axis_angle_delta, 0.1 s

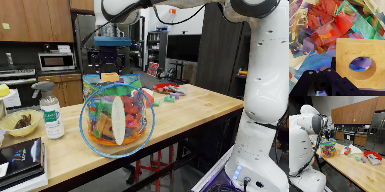R 527 293 272, 0 0 -100, 39 92 0, 74. Camera -78 646 436, 68 -65 -34, -68 -73 2

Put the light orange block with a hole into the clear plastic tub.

position: 0.4 0.8 -3.4; rotation: -0.20 0.08 -0.98 0.9; gripper: 5.5
